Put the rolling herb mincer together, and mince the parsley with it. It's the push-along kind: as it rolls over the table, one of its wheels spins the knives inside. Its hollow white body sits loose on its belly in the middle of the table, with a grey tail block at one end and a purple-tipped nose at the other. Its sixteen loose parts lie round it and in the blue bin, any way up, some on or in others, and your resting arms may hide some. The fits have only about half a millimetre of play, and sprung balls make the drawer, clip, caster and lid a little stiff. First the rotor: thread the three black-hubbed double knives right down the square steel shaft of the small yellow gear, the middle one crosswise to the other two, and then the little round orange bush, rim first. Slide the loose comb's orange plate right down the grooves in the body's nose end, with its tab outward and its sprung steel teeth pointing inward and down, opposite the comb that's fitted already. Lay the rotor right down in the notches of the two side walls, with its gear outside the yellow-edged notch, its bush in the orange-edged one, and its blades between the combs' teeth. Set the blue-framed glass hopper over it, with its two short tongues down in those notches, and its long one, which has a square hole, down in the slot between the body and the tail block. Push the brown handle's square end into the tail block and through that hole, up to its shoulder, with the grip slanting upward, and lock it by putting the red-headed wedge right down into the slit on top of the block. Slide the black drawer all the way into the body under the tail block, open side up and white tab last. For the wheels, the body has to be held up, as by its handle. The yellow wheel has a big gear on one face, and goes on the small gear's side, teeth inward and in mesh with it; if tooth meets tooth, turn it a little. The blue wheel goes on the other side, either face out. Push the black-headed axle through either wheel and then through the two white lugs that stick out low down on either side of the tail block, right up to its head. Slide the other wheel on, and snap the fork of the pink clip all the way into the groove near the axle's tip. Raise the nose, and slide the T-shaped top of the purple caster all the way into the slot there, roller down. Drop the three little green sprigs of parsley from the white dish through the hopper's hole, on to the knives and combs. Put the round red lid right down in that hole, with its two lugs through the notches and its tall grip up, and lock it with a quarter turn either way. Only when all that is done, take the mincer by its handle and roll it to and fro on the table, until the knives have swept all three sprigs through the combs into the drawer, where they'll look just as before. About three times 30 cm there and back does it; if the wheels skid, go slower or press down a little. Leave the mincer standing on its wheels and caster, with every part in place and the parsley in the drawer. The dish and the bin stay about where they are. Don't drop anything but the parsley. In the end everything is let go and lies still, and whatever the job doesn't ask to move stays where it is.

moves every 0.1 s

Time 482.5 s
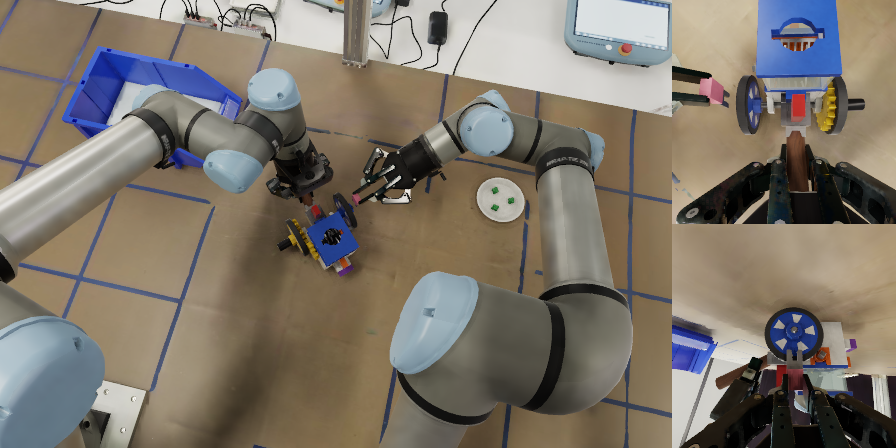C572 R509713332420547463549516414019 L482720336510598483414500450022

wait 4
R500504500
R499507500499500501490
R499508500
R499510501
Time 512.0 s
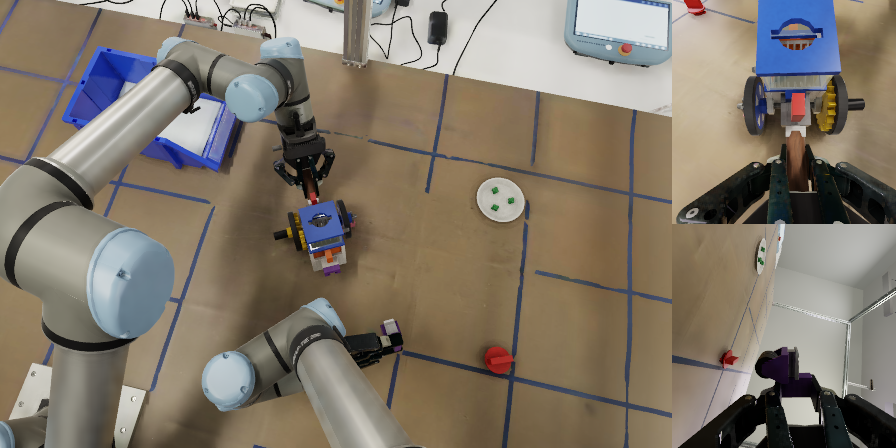C572 R527700259597498524492403524034 L485729340515580442403500475022

hold
hold
R495504507
R481512522
R462526542
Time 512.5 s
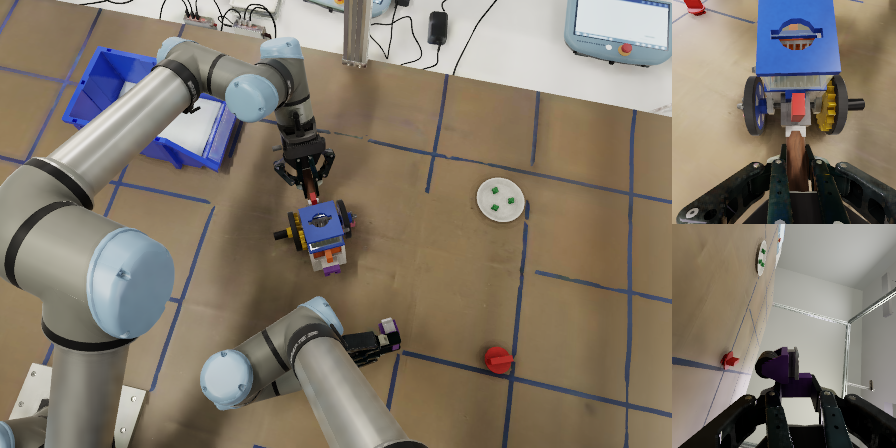C572 R526701261597498525492403524034 L485729340515580442403500475022

R444541559
R432554567
R431560565
R442553552
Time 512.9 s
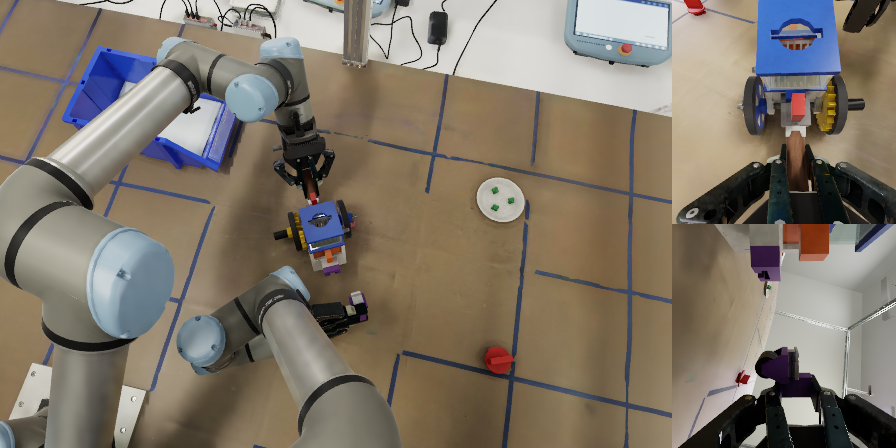C572 R511712275597498525492403524034 L485729340515580442403500475022

R460539535
R476524521
R487513511
R494506506
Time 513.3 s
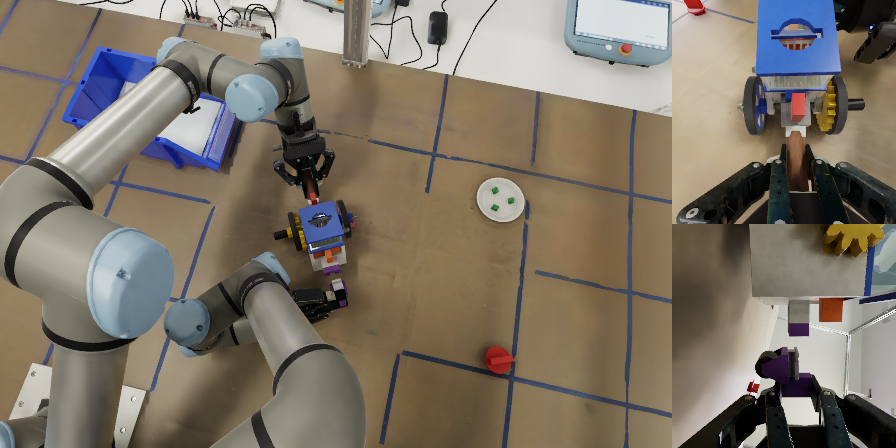C572 R503720282597498525492403524034 L485729340515580442403500475022

R497502503
R499501502
R500500501
hold
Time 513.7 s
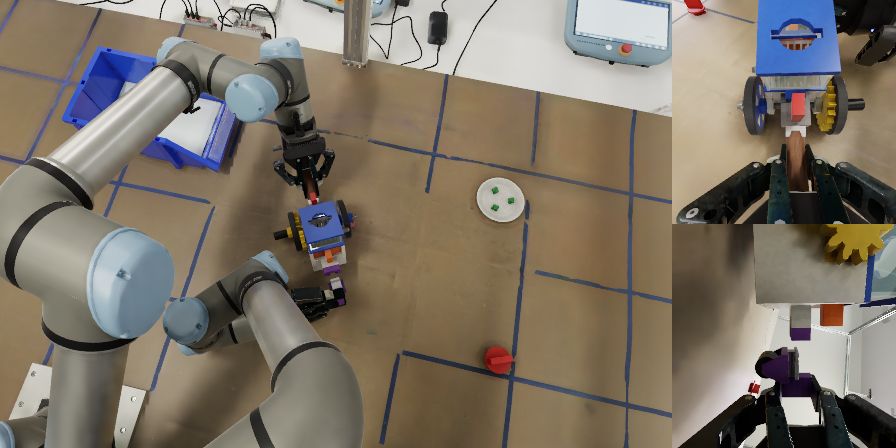C572 R503720282597498524492403524034 L485729340515580442403500475022

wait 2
R500498500499501500490 L500501500499500500490
R500498501 L500501500498500500490
R500497501498501500490 L500502500497500499490
R500497502 L500503500497500499490
R499497502 L500503500497500499490
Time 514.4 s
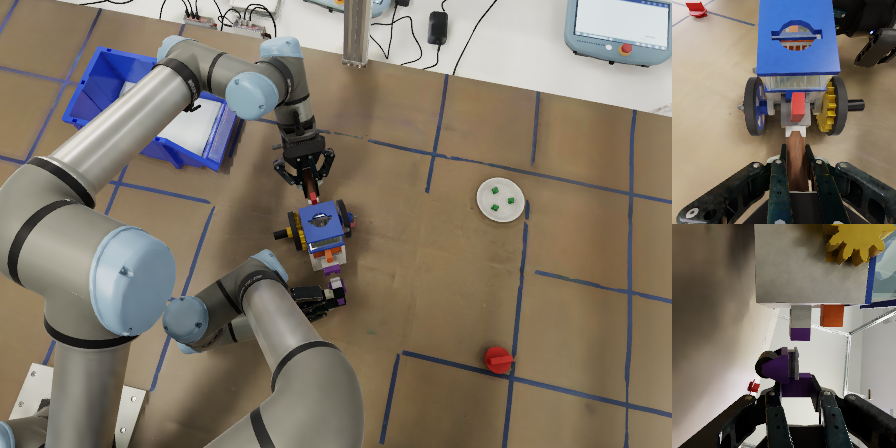C572 R503720283597499524492404526034 L485729340515579440403500475022

R499496503498500500490 L500503500497500499490
R499496503 L500503500497500499490
R499496502 L500503500
R499496503498500500490 L500502500
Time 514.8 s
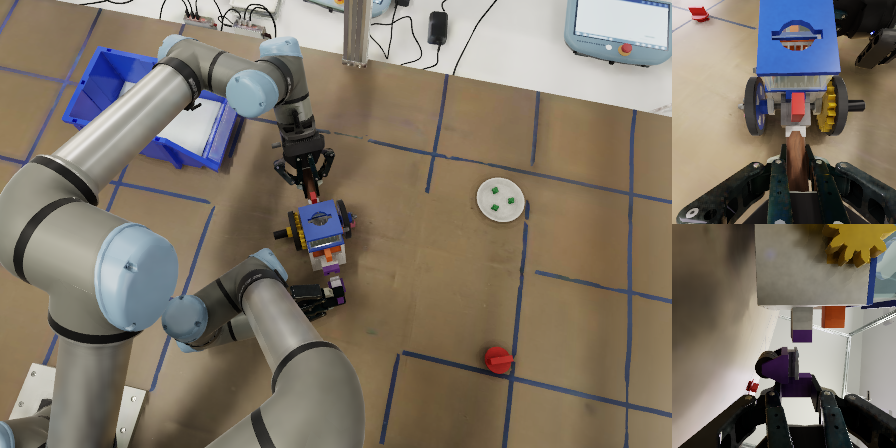C572 R503719283597499524492404527034 L485729341516577438403500475022

R499496503
R499496503498500499490
R499496503
R500497502
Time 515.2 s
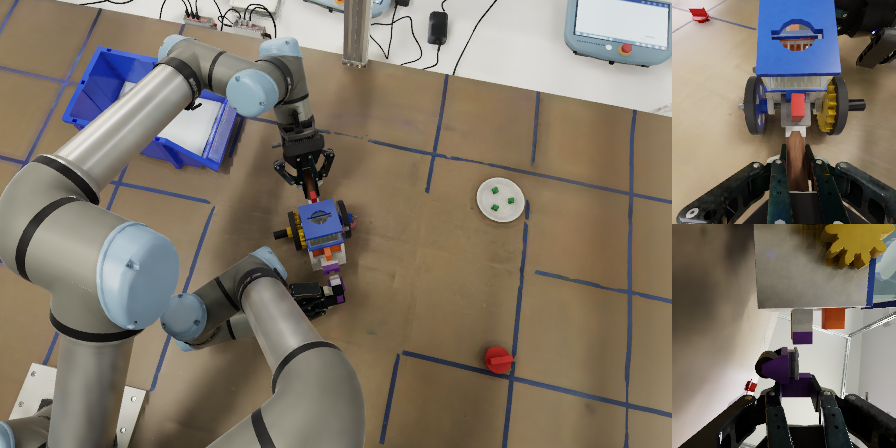C572 R502718284597499524492405529034 L485730341516577438403500475022

R500498501
hold
hold
hold
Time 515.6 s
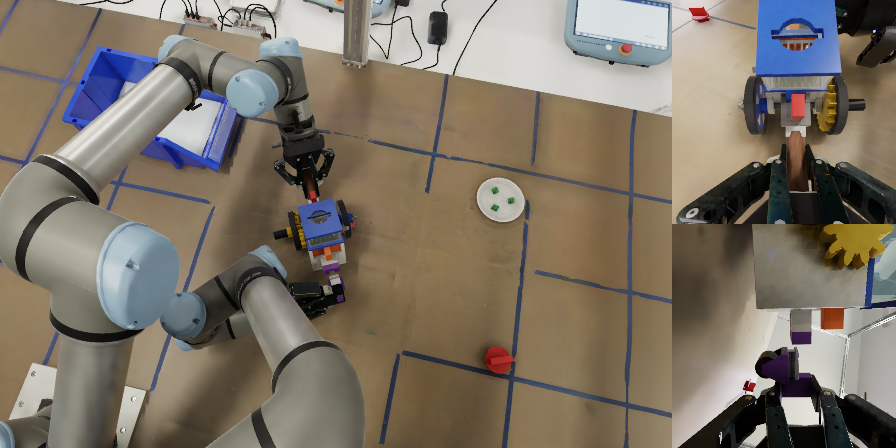C572 R502718284597498524491405529034 L485730341516577438403500475022

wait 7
R500501501
R499501502
R499501502
R499501503
R499501503
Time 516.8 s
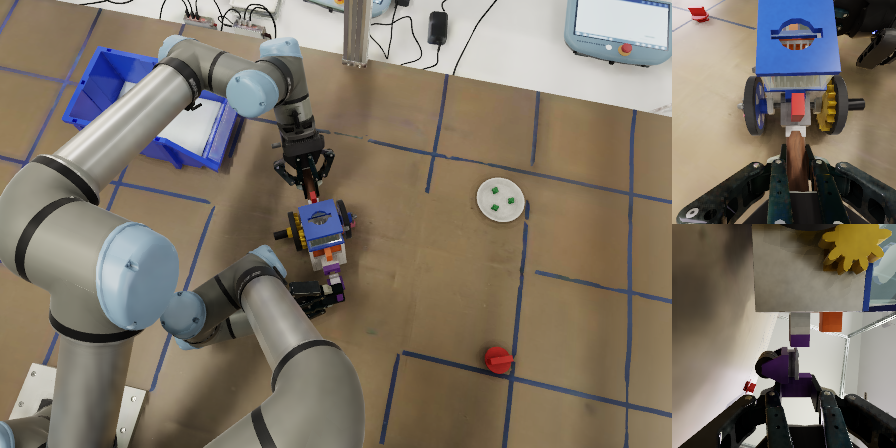C572 R502718284597498524491405529034 L485730340516577438403500475022

R499501503
R499501503
R499501503
R499500503
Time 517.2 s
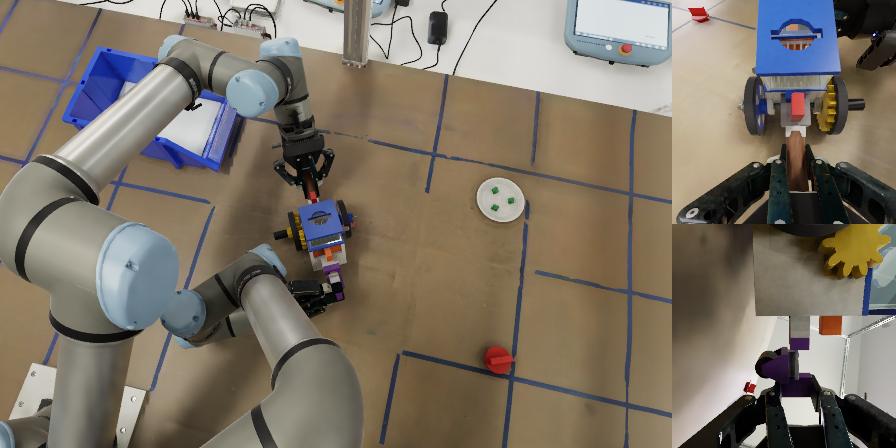C572 R502719285597498524491405529034 L485730340516577438403500475022

R499500502
R499500502
hold
R500500501
R500500501
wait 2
R499500501
R498500500
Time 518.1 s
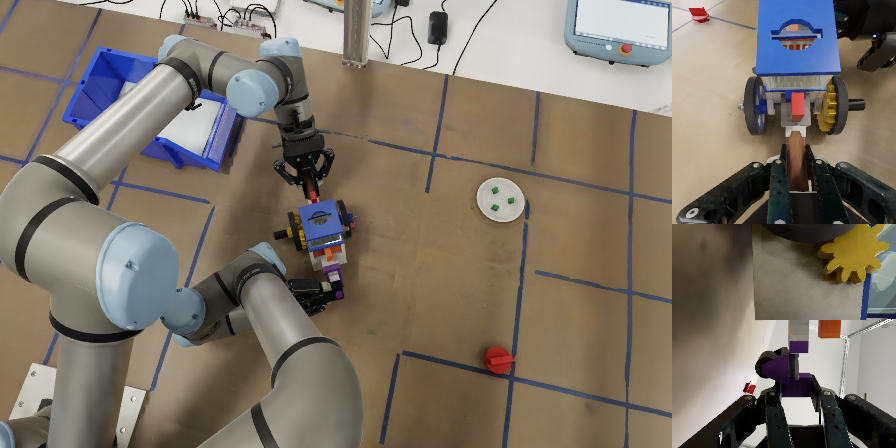C572 R502719286597498524491405529034 L485730341516577438403500475022

R499500501
R500500501
R501500501
R502500501
R501501501
R500501501
R499501500
R498500500
R498500500
R499500501
R500500501
R501500501
hold
R500500501
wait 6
R499501503
R498502506
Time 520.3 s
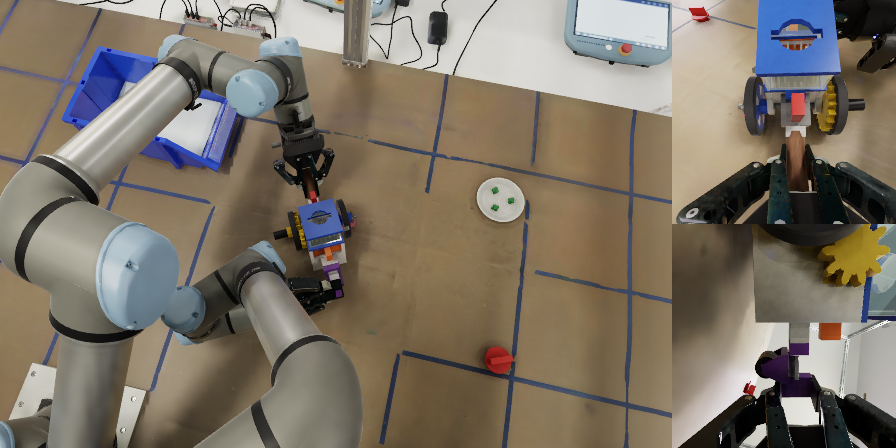C572 R502719286597498523491405529034 L485730341516577438403500475022

R498503508
R498503507
R498503508 L500501498
R498503509 L501501497
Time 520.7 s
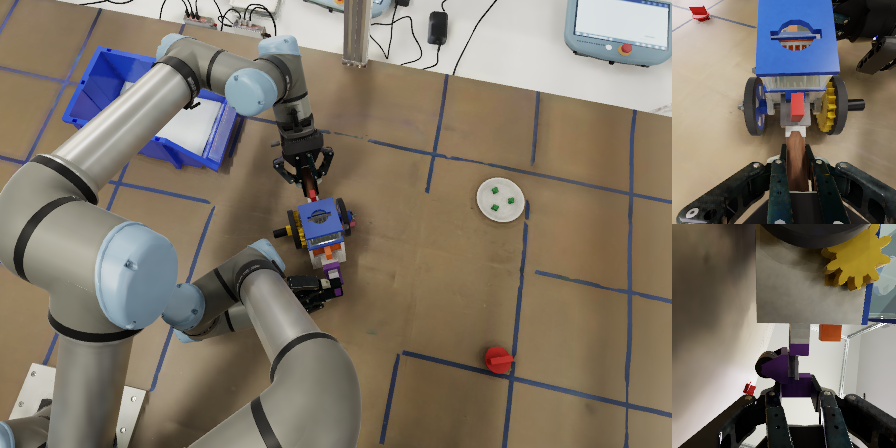C572 R501719287597498523491405530034 L484729342516577439403501475022

R498503509501499501490 L501502496
R498503510 L501502496
R498503510 L502502496
R498503511 L502502495
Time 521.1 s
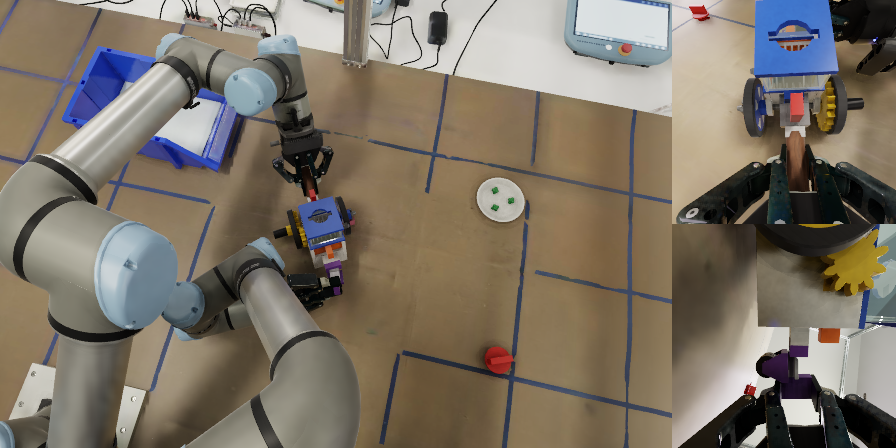C572 R501720288597498523491405529035 L484729342516577439403501475022

R499503510 L502502495
R499502509 L502502495
R499502508 L502502496
R499502508 L502502495
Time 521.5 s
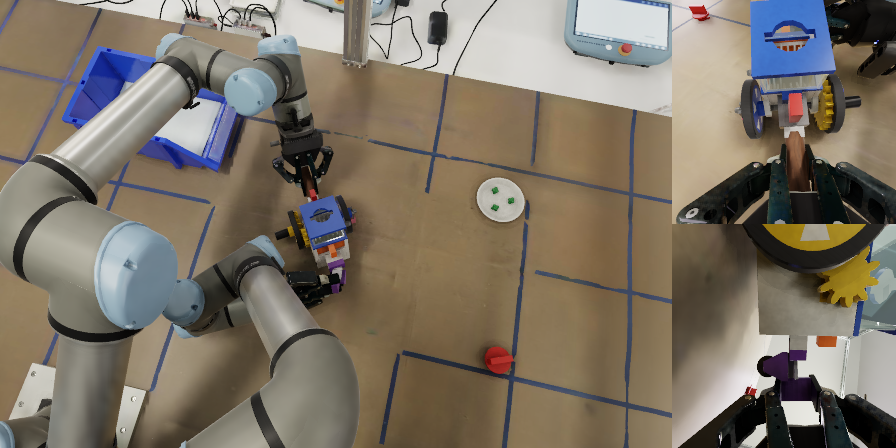C572 R500720290597499523492405529035 L484729342516577439403501475023

R499502508 L502502496
R499502508 L502502496
R500502508 L502502496
R500502508 L502502496
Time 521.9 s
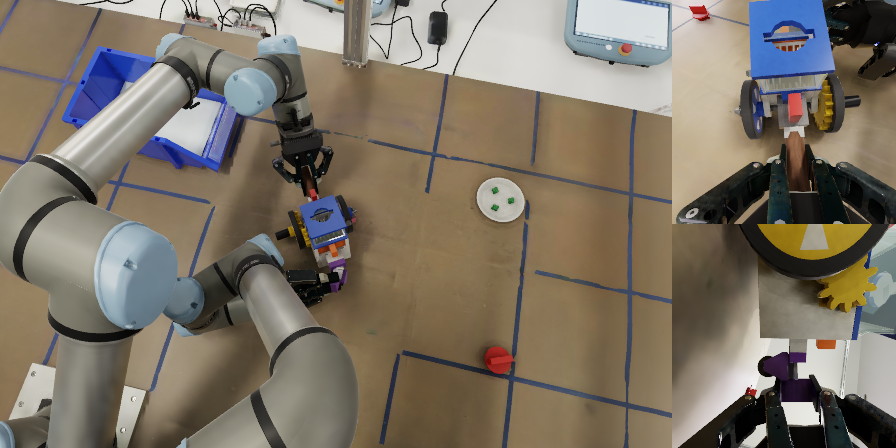C572 R500721290597498523492405529034 L484729342516577439403501475023

R500502508 L502502495
R499502508 L502502495
R499502509 L502502495
R499502509 L502502495
R499502509 L502502495
R499502509 L502502495
R499502509 L502502495
R500502508 L502502494
R500502508 L502502494
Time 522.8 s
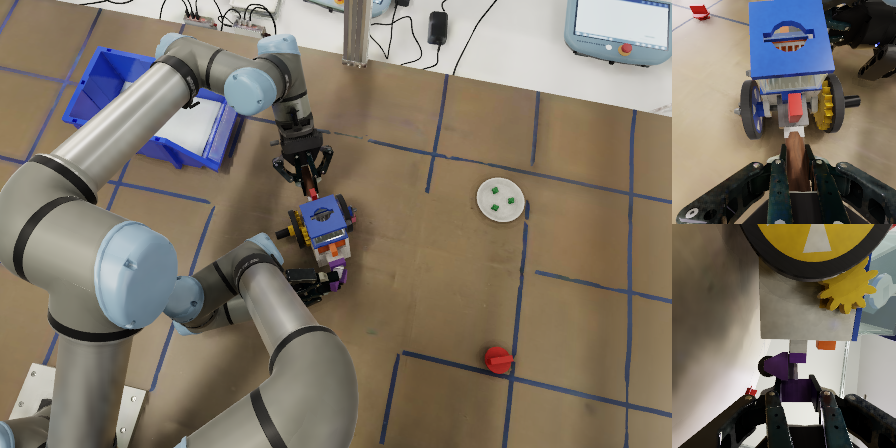C572 R500721291597498523492405529034 L484729342516578439403501475023

R500502508 L502502494
R500502508 L502502494
R500502508 L502502494
R500501507 L502502493
R500501507 L502502493
R500501507 L502502493
R500501507 L502502493
R500501507 L502502493
R499501507 L502502494
R499501507 L502502494
R500501506 L502502494
R500501504 L502502494
R500500502 L502503493
R500500501 L503503493
R501499499500500500490 L502503493
R501499498 L502503494
R501499499 L502502494
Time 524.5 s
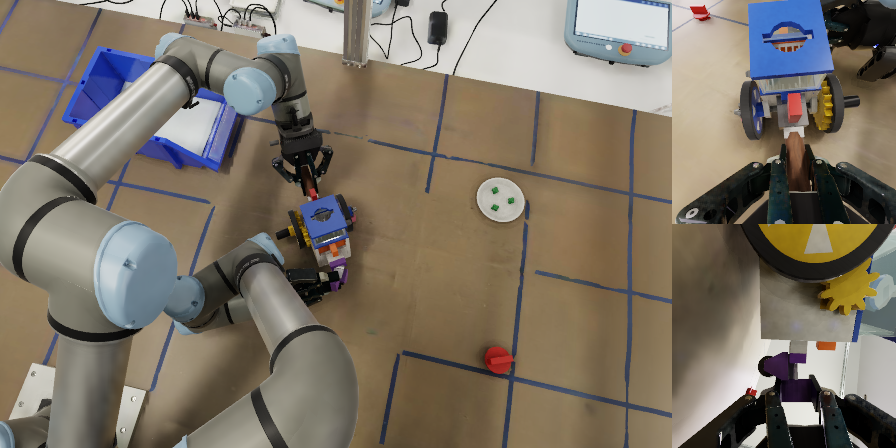C572 R500721291597498523492405529034 L484729342517577439403501475023

R502499499 L502502494
R502499500500498500490 L502502495
R503499501 L502502495
R503500501 L502502496
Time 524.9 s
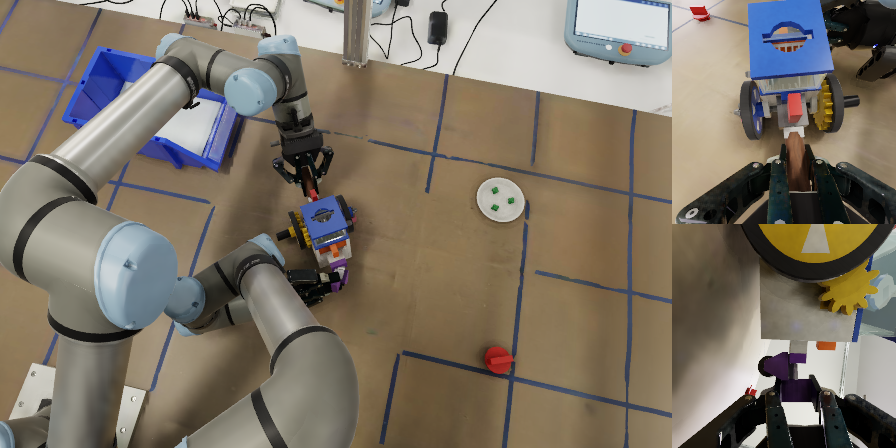C572 R501721291597498523491405530034 L484729342516577439403501475023

R503500502501498501490 L501502496
R503500502 L501502496
R503500502502498501490 L501502496
R504500502 L501502496
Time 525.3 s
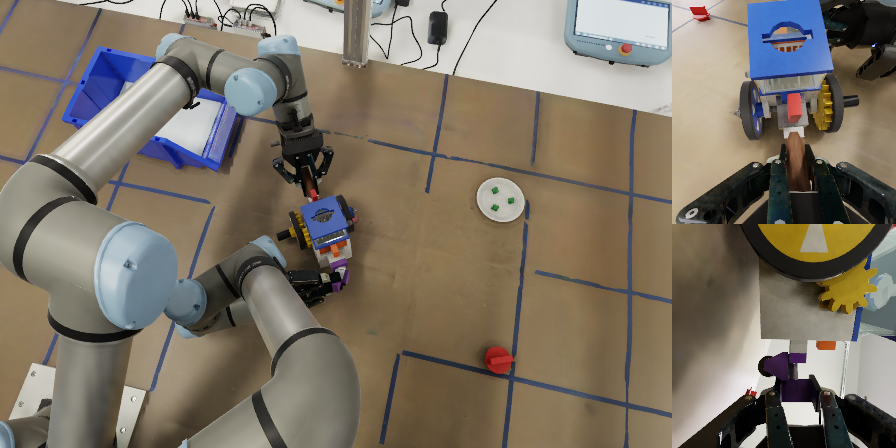C572 R501721291597499525491405529034 L484729342516577439403501475023

R504500503501497501490 L501502496
R504500503501497501490 L501502496
R504500503 L501502496
R504500503 L501502497
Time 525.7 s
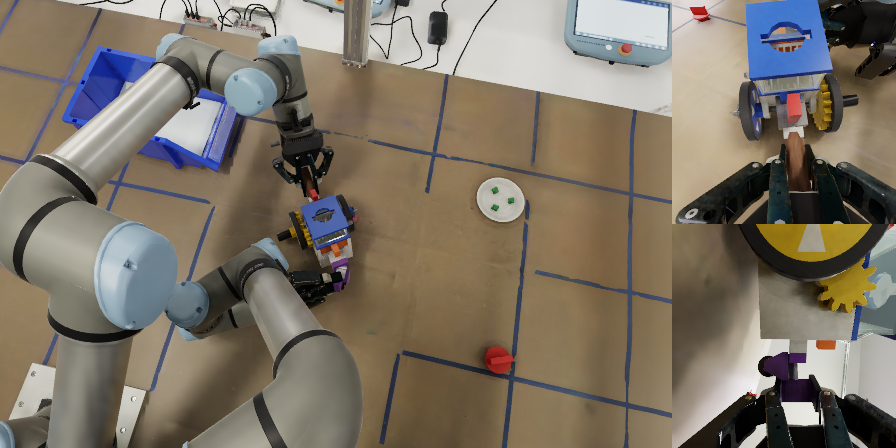C572 R502721291596499526491404528034 L484729341516577439403501475024

R504500503501498500490 L501502497
R504500503 L501502497
R504500503501498501490 L501502497
R504500503501497501490 L501502496
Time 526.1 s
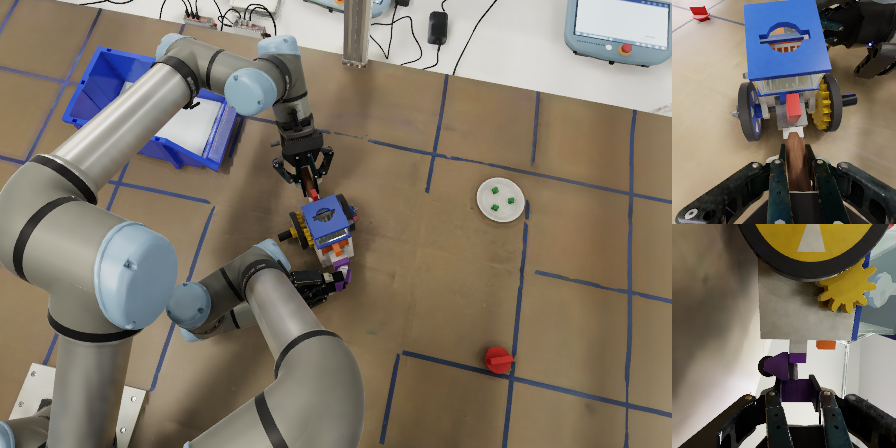C572 R503721291596499528491404528034 L484729342516577439403501475024

R504500503501497501490 L501502496
R504500502 L501502496
R504500503 L501502496
R504500502501498501490 L501502496
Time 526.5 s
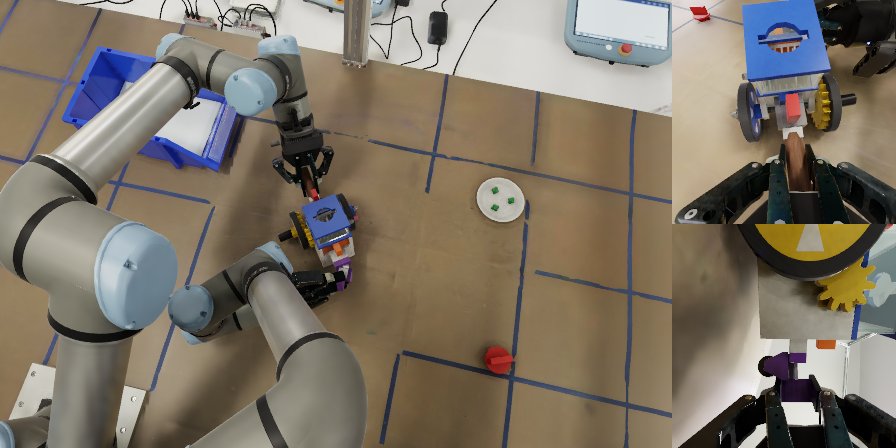C572 R503721291596499529491404527034 L484729342516577439403501475025

R504500503 L501502496
R504500503502498501490 L501502496
R504499503 L501502496
R504499503501498500490 L501502496
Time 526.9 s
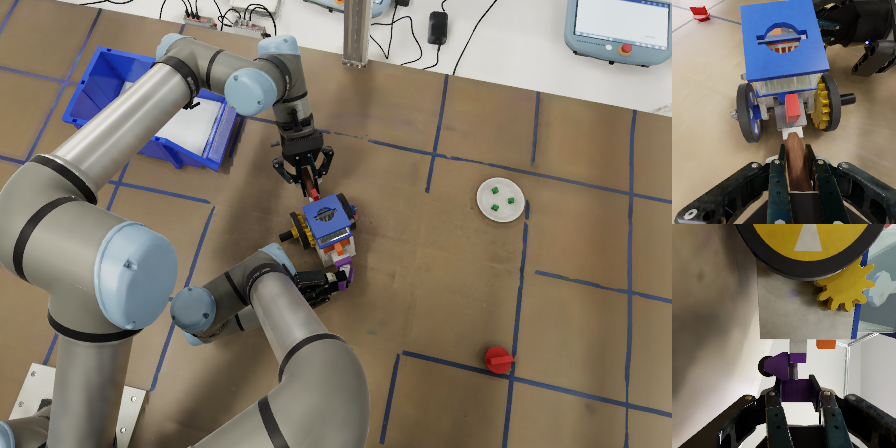C572 R504721292595500530491404526034 L484729341516577439403501475025

R503500503501497500490 L501502497
R503500503 L501502497
R502500503 L501502497
R501500504 L501502497
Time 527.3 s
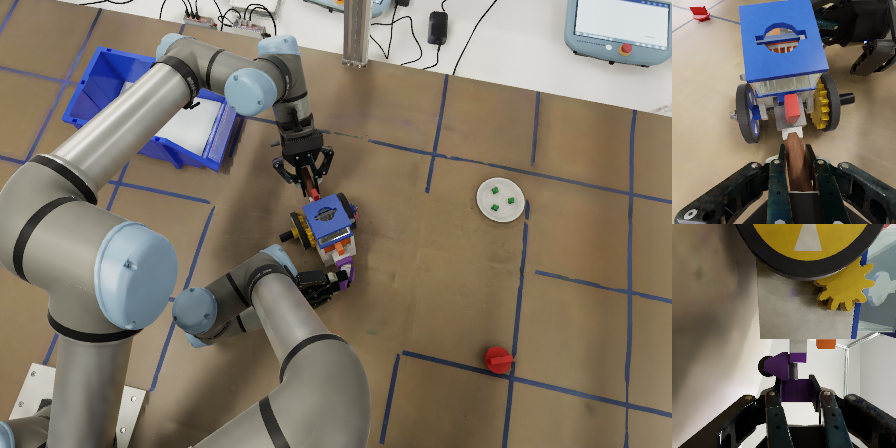C572 R505721292595499532490404526034 L484729342516577439403501475025

R500500504 L501502496
R500500504 L501503496
R499500504 L501503496
R499501505 L501503496
R499501505 L501503496
R499501506 L501502496
R499501507 L501502496
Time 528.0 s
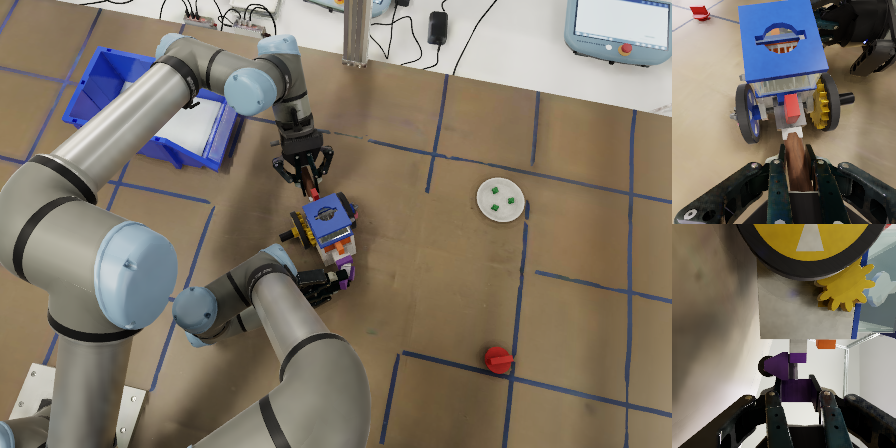C572 R504721292595499532490404526034 L484729342516577439403501475026

R498501507 L501502495
R498502508 L501502495
R498502509 L501502495
R498502510 L501502495
R497502510 L502502495
R497503511 L502503495
R497503512 L502503495
R497503513 L502503495
R497503514 L502502495
R496504514 L502502495
R496504514 L502502495
R497503514 L502503494
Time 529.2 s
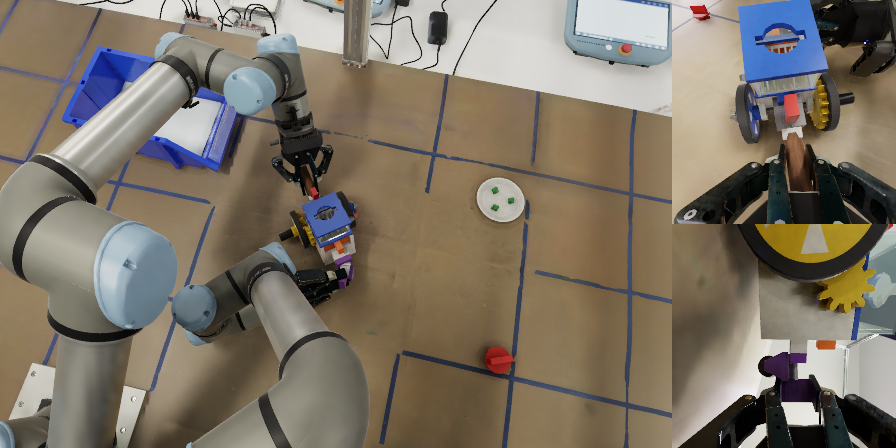C572 R504722293595499532490404526034 L484729342516578439403501475026

R497503513 L502503493
R497503513 L502503493
R497503513 L502503493
R498503512 L503503493
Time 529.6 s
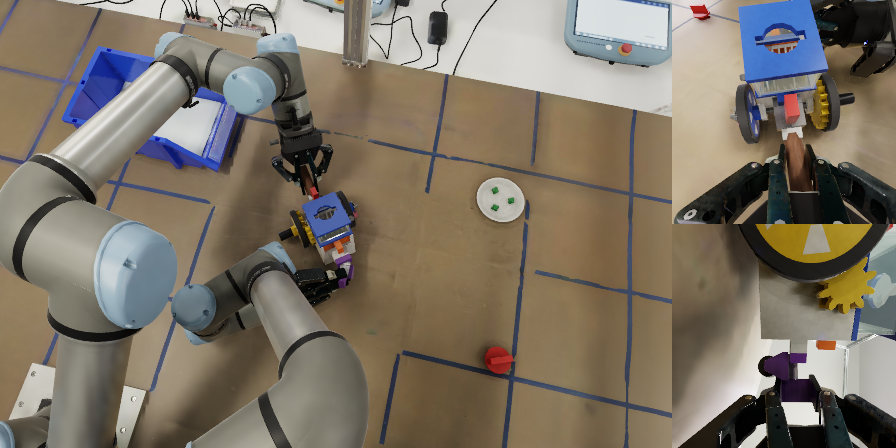C572 R504722293595499532490404526034 L484729343516578439403501475026

R498502512 L503503493
R498502512 L503503492
R498502512 L503503492
R498502512 L503503492
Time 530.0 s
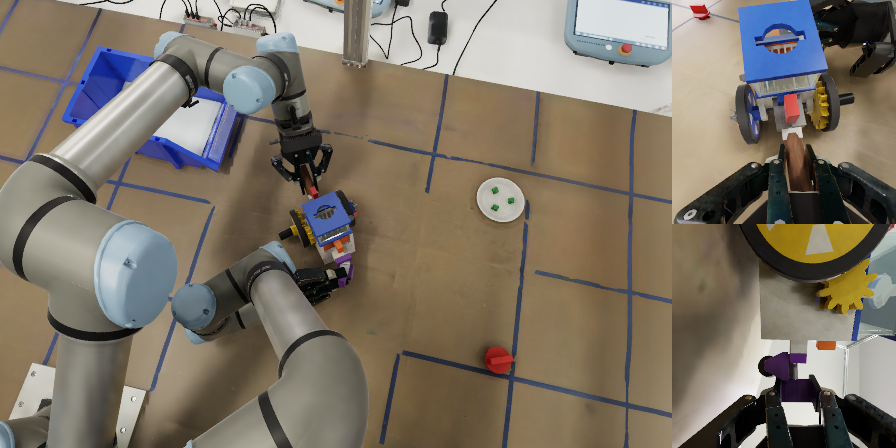C572 R504722293595499532490404526034 L484729343516578439403501475026

R498502510 L503503492
R498502510 L503504491
R498502510 L503504491
R498502510 L503504492
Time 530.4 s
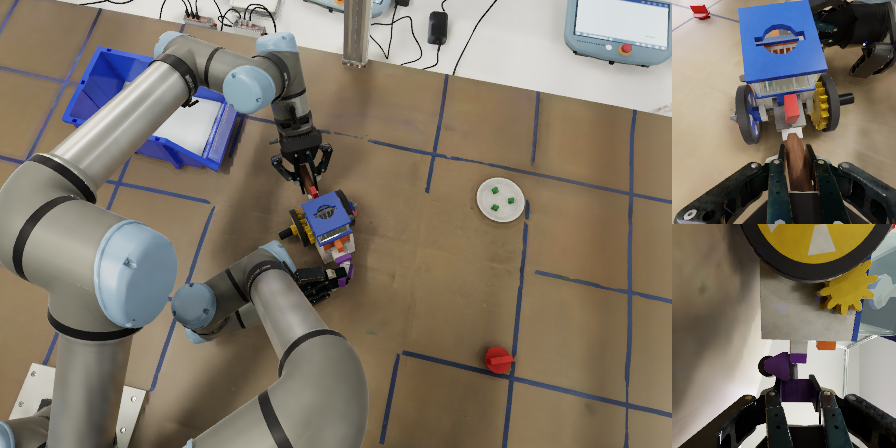C572 R504722294595499532490404526034 L484729343517578439403501475026

R498501509 L504504491
R498501509 L504504491
R498501509 L504504491
R498501509 L504504491
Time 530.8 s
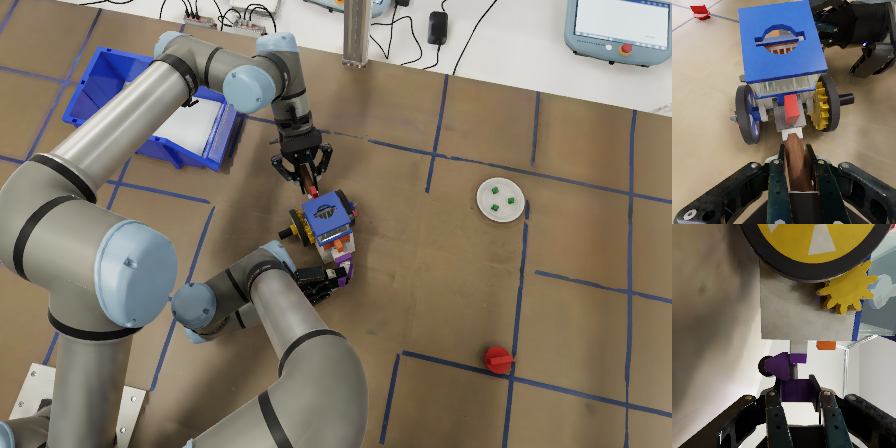C572 R504722294595499532490404526034 L484729343517578439403501475026

R498501509 L504504491
R499501509 L504504491
R499501509 L504504491
R498501509 L504504491
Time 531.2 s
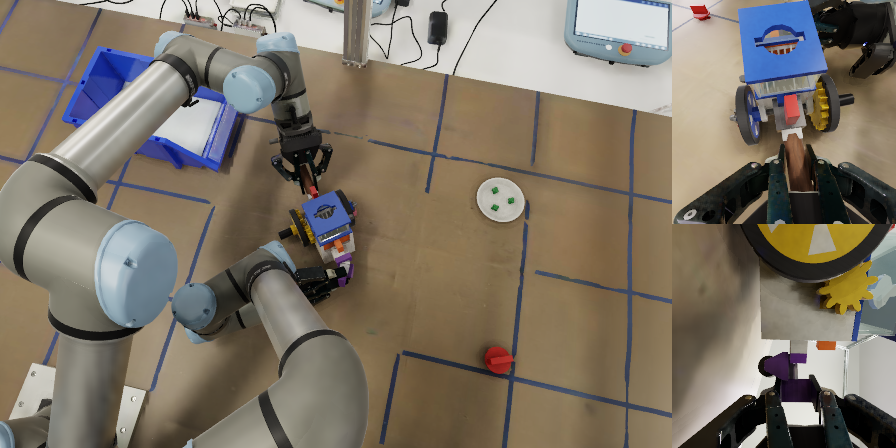C572 R504722294595499532490404526034 L484729343516578439403501475026

R498501509 L504504491
R498501508 L504503491
R498501508 L504504491
R498501508 L504504491
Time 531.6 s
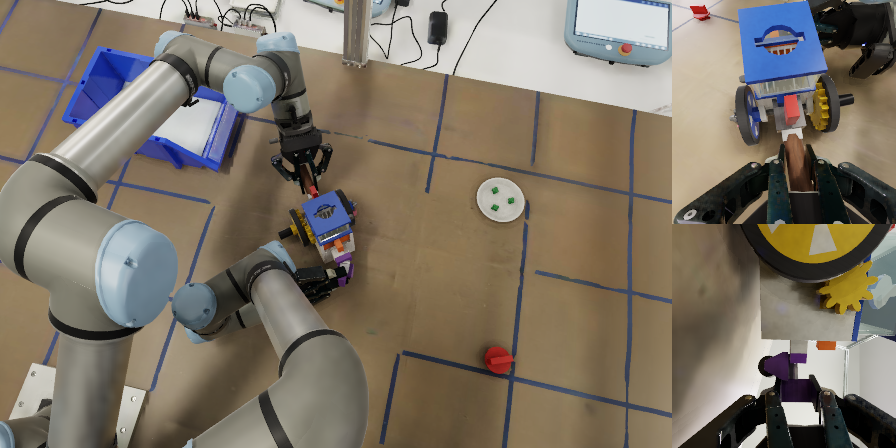C572 R504722294595499532490404526034 L484729343516578439403501475026

R498501509 L504504491
R498501508 L504504491
R499501508 L504504491
R499501508 L504504491
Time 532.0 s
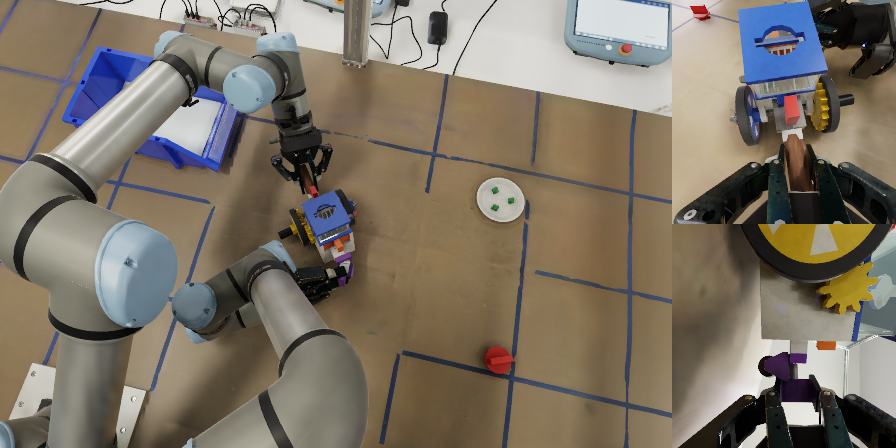C572 R504722294595499532490404526034 L484729343516578439403501475026

R498501508 L504504491
R498501508 L504504491
R498501508 L504504491
R498501508 L504504491
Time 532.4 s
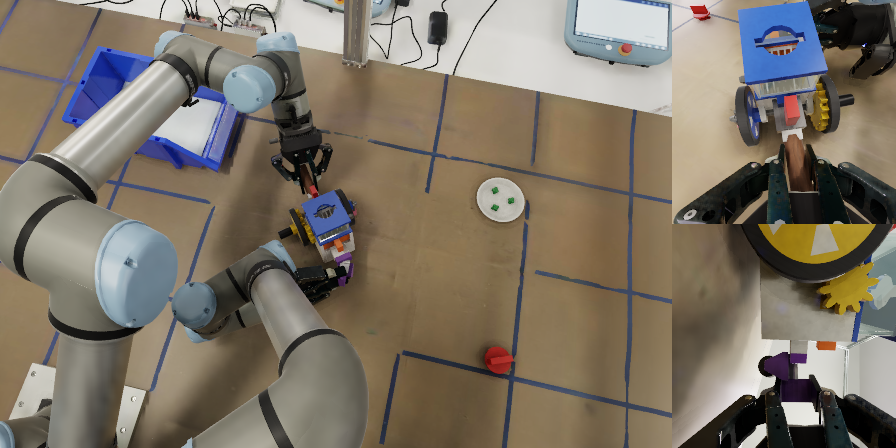C572 R504722294595499532490404526034 L484729343516578439403501475026

R499501508 L504504491
R498501508 L504504491
R499501508 L504504491
R499501507 L503504491
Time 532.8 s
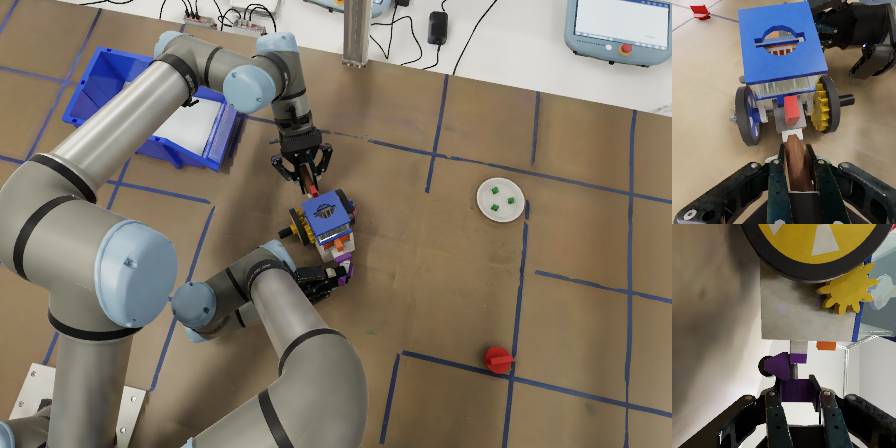C572 R504722294595499532490404526034 L484729343516578439403501475026

R499501507 L504504491
R498500507 L504504491
R498500507 L504504491
R498500507 L504504491
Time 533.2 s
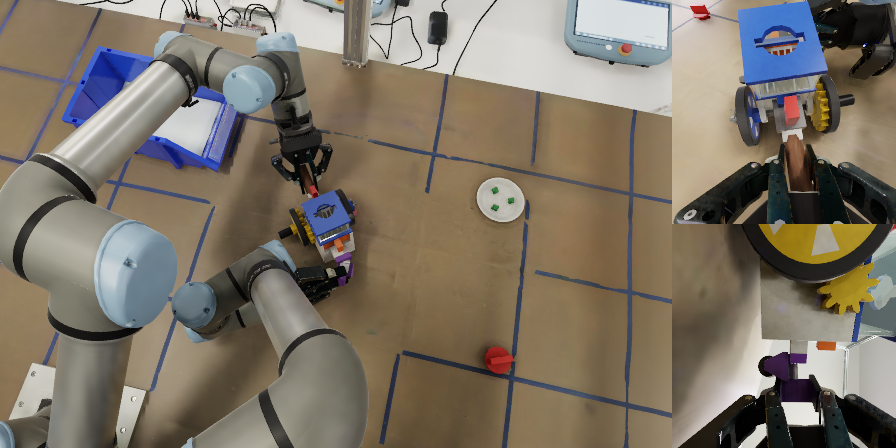C572 R504722294595499532490404526034 L484729343516578439403501475026

R498501507 L504504491
R499500506 L504504491
R499500504 L504504491
R500500502 L503504491
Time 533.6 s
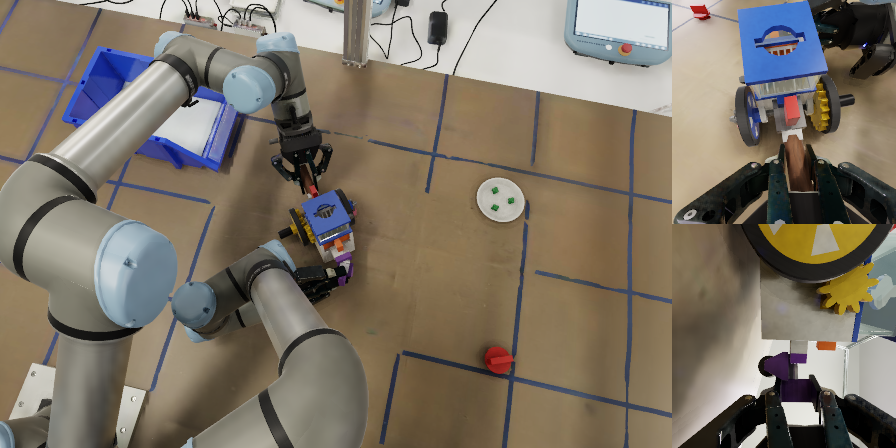C572 R504722294595499532490404526034 L484729343516578439403501475026

R500500501500500500490 L503504491
R501499499 L504504491
R501499498 L504504491
R501499499 L503504492
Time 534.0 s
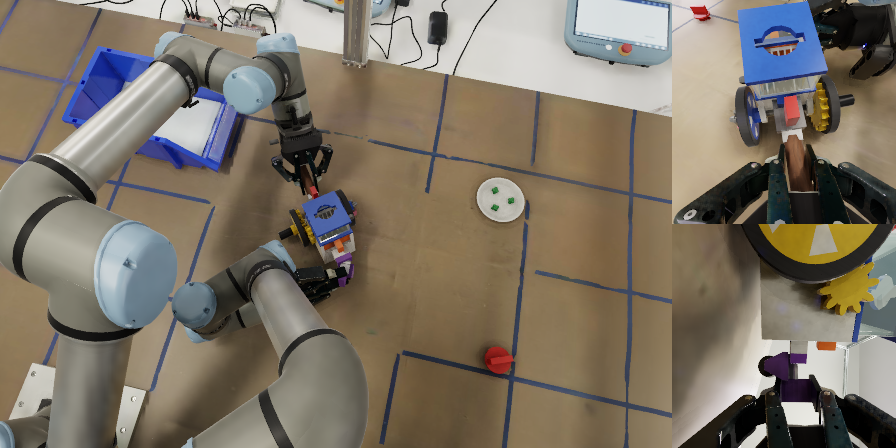C572 R504722294595499531490404526034 L484729342517577439403501475026

R502499500 L503504493
R502499501501498501490 L503504493
R503499502 L502504494
R503500502 L502503494
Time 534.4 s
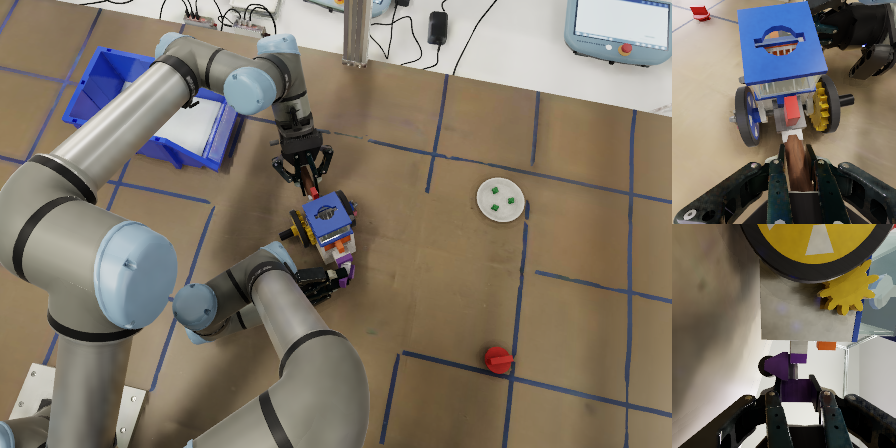C572 R504722293595499532490404526034 L484729342517577439403501475026

R503500503 L502503495
R503500503501498500490 L502503495
R503500503 L502503495
R503500504501497500490 L502503495
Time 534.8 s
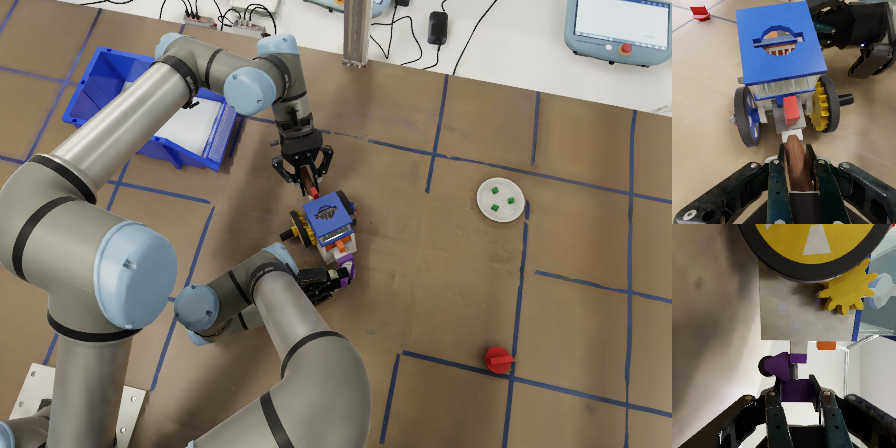C572 R505722293594499533490404526034 L484729342516577439403501475027

R503500504 L502503495
R503500504 L502503495
R504500504501497501490 L502503495
R504500504 L502503495
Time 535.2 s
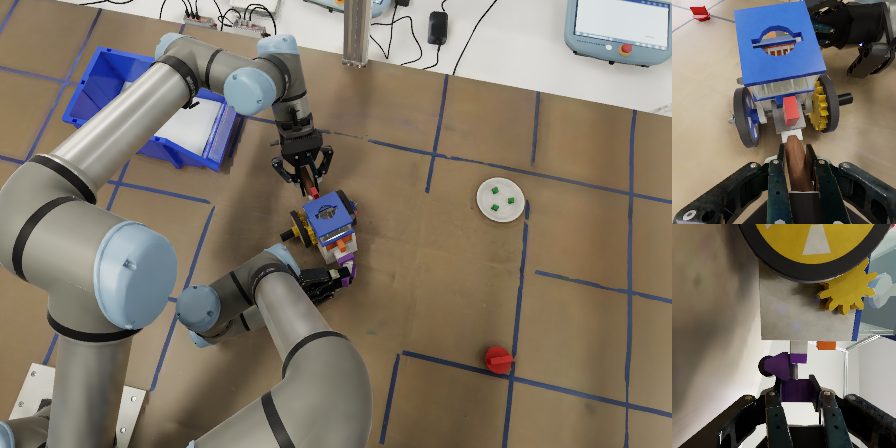C572 R506722294594499534490404525034 L484729342516577439403501475027

R503500503 L502503495
R502500503 L502503496
R501500503 L502503496
R501500503 L502503496
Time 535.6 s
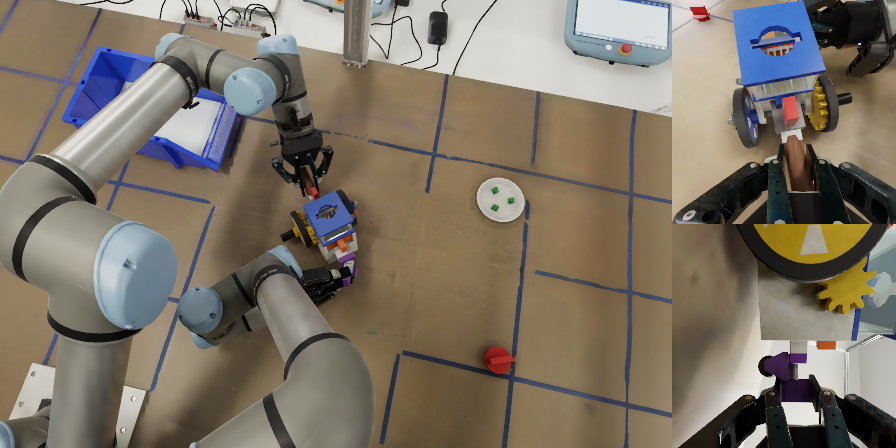C572 R506722294594499535490404525034 L484729342516577439403501475027

R501500503 L502503496
R500500503 L502503496
R500500503 L502503496
R500500503 L502503496
R500500503 L502503496
R500500502 L502503496
R500500502 L502503496
R500500502 L502503496
R500500502 L502503496
R501499502 L502503496
R502499501 L502503496
L502503496
L502503496
L502503496
L502503496
L502503496
L501503496
L501503496
L501503496
L501503496
L501503496
L501503496
L501503496
L501503496
R498499499500501500490 L501503496
R497499498 L501503496
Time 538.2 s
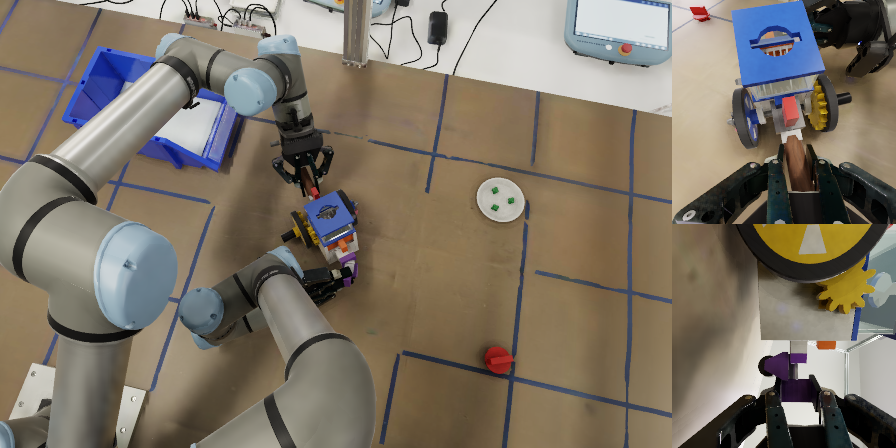C572 R506722294594499535490404525034 L484729341516577439403501475028

R495499496500503500490 L501503496
R493499495500504500490 L501503497
R492500494500504501490 L501502497
R492500493500504501490 L501502498
